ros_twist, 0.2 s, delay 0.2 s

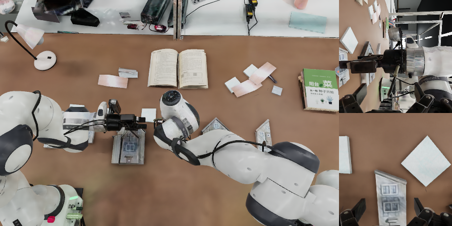R 358 18 48, 0 -1 -100, 2 -100 1, 87. L 331 130 193, 2 -100 -5, 0 -5 100, 87. Camera 1 4 1129, 38 2 -93, 3 -100 -1

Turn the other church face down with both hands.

right_twist: {linear: {x: 0.003, y: 0.002, z: 0.028}, angular: {x: 0.00, y: 0.00, z: 0.00}}
right_gripper: {position: 0.087}
left_twist: {linear: {x: 0.001, y: -0.001, z: 0.002}, angular: {x: 0.00, y: 0.00, z: 0.00}}
left_gripper: {position: 0.087}
